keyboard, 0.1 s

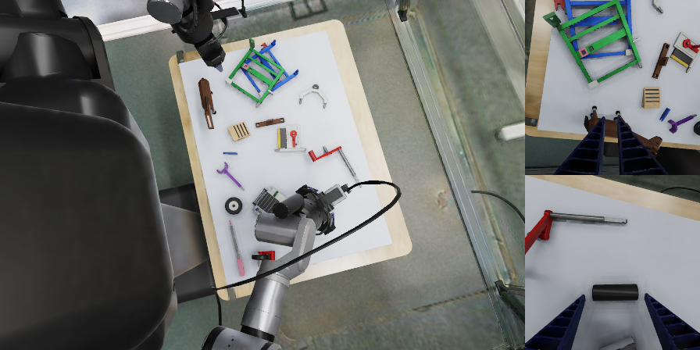R 180 961 81, 49 81 33, 55 0 -83, 77. L -117 841 442, 27 96 -7, 49 -20 -85, 17. Camera 995, 0 99 17, 100 0 0

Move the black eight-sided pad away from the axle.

R> d1 f2 w1 L> x1
